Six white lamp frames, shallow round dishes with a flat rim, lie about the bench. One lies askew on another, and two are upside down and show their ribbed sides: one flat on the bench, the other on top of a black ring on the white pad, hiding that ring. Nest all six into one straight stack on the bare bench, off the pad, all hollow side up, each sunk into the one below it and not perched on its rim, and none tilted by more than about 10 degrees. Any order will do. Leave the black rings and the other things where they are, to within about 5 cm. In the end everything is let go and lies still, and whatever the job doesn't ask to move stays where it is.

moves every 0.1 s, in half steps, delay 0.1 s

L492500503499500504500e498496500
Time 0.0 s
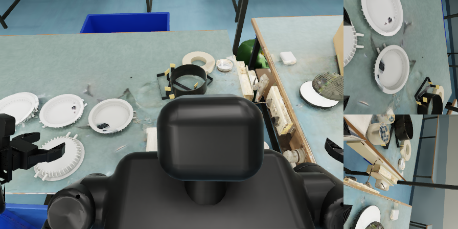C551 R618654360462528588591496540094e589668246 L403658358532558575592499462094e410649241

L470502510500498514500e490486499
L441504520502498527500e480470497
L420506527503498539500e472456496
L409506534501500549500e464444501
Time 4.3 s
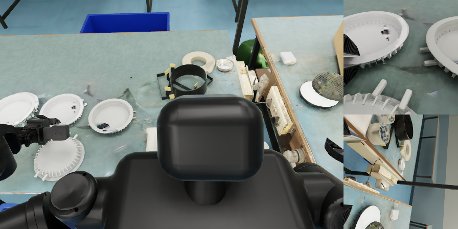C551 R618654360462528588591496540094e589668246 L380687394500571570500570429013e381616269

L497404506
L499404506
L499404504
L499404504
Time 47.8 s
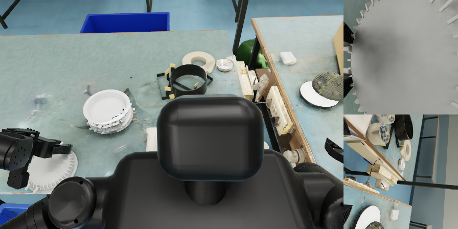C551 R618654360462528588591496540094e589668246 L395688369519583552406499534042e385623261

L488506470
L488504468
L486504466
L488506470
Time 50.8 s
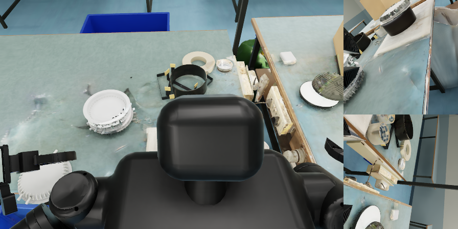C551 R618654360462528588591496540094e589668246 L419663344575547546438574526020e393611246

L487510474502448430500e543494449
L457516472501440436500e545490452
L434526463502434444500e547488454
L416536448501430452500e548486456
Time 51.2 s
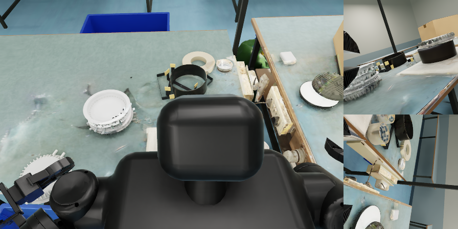C551 R618654360462528588591496540094e589668246 L415664340566509575473596512020e401610236

L410548433497430461500e550484460
L410554419496432471500e547484464
L417554410495438479500e545484470
L430552408494446485500e540486475
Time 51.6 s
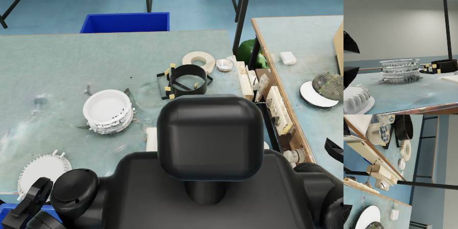C551 R618654360462528588591496540094e589668246 L397671327523496597494600506020e411607228

L447544416493456489500e533488480
L465534433493468493500e526490485
L480522457495480495500e515492492
L493510481498492498500e505496497
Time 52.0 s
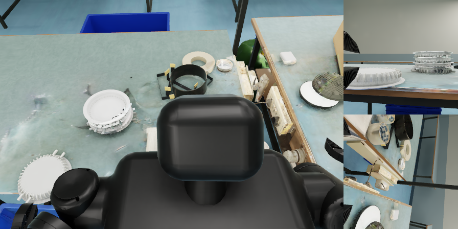C551 R618654360462528588591496540094e589668246 L387679312495499600500600501020e417605224

L499504494
hold
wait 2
L497512504
L497524508
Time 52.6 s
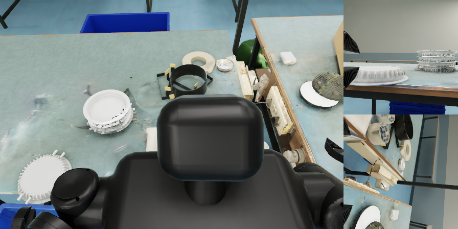C551 R618654360462528588591496540094e589668246 L386680311493499600500600501020e417605224

L498528512
L498530512
L496530512
L496530512
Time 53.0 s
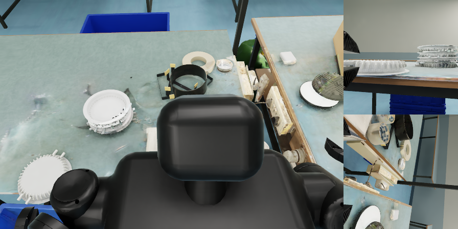C551 R618654360462528588591496540094e589668246 L386685312493499600500600501020e415610225

L499522508
L498518514
L497520522
L496518526
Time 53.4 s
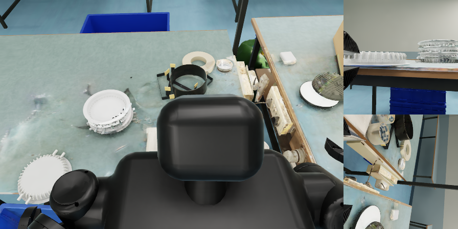C551 R618654360462528588591496540094e589668246 L385690314493500600500600500020e414614226

L497512522
L497506522
L499502522
L501500524
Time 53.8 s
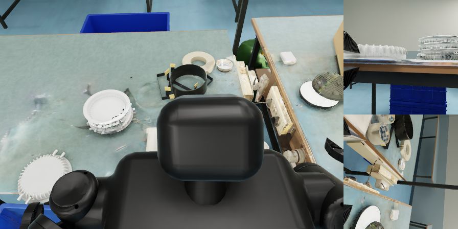C551 R618654360462528588591496540094e589668246 L385692318493500600500600500020e412617227

L500498516500500500479
L499498508500500500479
L499498504500500500486
hold
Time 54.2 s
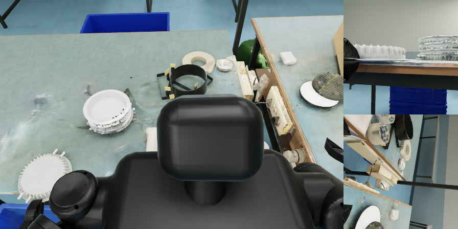C551 R618654360462528588591496540094e589668246 L385691321493499600500600501004e412617227

hold
hold
L499484504
L499468506
L499436522
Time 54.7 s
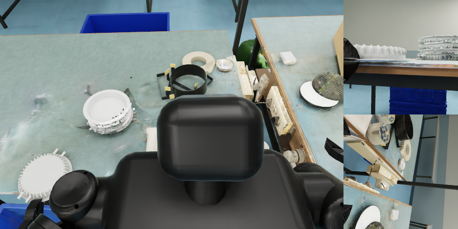C551 R618654360462528588591496540094e589668246 L385690321493500600500600500004e412615227

L501418538
L503406549
L503406549
L501406549
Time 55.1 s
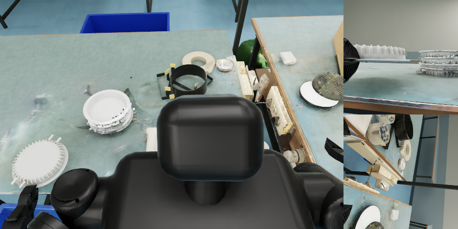C551 R618654360462528588591496540094e589668246 L384675328493501600500600499004e414606226

L501406549
L503406549
L505406551
L505408551
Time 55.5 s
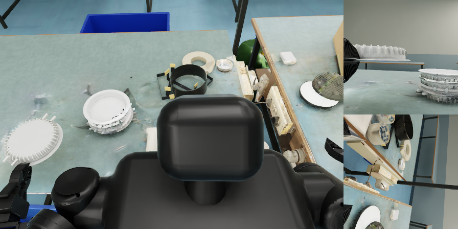C551 R618654360462528588591496540094e589668246 L384657338492501600501600499004e416596226

L505408549
L504442529
L505478511
L502496500
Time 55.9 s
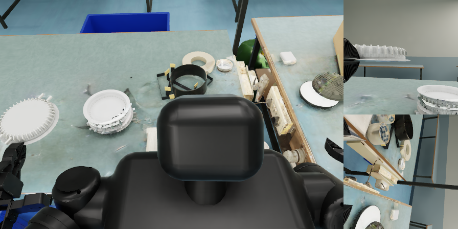C551 R618654360462528588591496540094e589668246 L384644345493500600500600500004e418590227

L502496500
L502496500
L502496502
L502496502
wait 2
L502498500504500454497
L500498500506500410497
L498506500506500396497
L496508497506500396497
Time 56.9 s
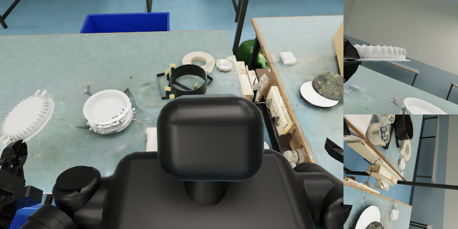C551 R618654360462528588591496540094e589668246 L385642346493499600541591504004e413588231

L501512496504502394497
L499512496504502396497
L501512496504502396497
L503514494504502394497
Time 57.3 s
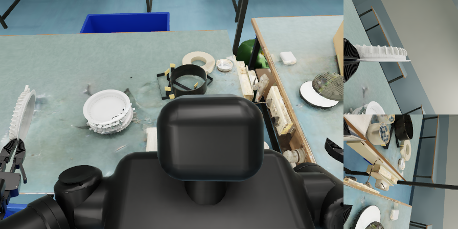C551 R618654360462528588591496540094e589668246 L384642346493498600593536508004e401585243

L507516495504502394497
L511516495502502393497e474458589
L509514493504500385497
L509500493508500366497e600428407
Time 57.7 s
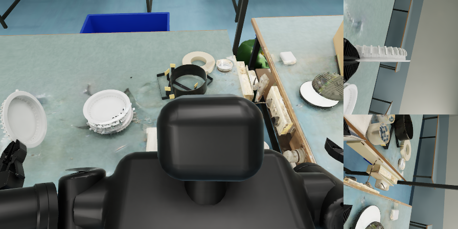C551 R618654360462528588591496540094e589668246 L383645346493502600597476507004e392580261

L517482492520498341497e618430391
L527456496533494321497e615442401
L534434505540492314497e593458424
L531424510544490312497e566476444
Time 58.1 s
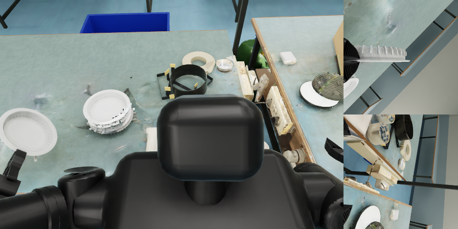C551 R618654360462528588591496540094e589668246 L381654344492514599566426515004e403571251

L522378513540490358497e579466450
L512336514536492402497e599452455
L506356513528496445497e579462466
L503414508517500480497e543482484
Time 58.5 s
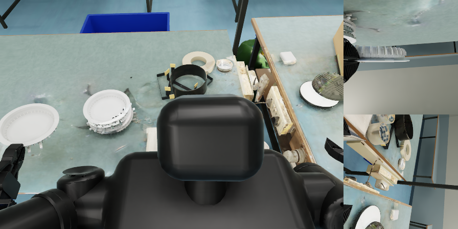C551 R618654360462528588591496540094e589668246 L385641345493505600505400505004e413566245

L500476502
hold
hold
hold
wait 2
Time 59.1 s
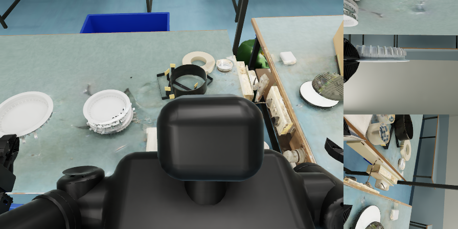C551 R618654360462528588591496540094e589668246 L385634345493501600500400501004e418564243

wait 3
L502506500e499506496
L508520503500500498497e492524483
L517540508499502494497e484548470
L532554518499504492497e477572459
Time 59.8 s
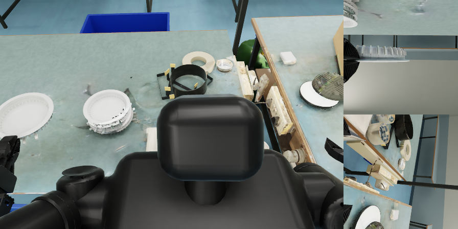C551 R618654360462528588591496540094e589668246 L385636345493501600499400501004e417568241

L542562530499506492497e472594454
L557566544501510490497e467612457
L569562558501512490497e464628467
L581554574503514492497e465636479
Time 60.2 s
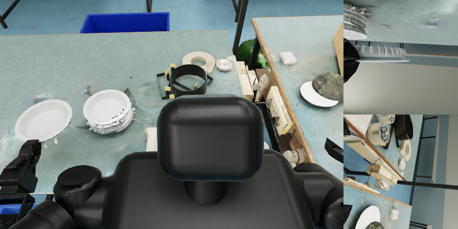C551 R618654360462528588591496540094e589668246 L392648350497503600495400503004e412583233

L590538583505518497497e466640495
L595524588504518499497e466636512
L591508587506518501497e470626526
L587494585508518503497e471612536
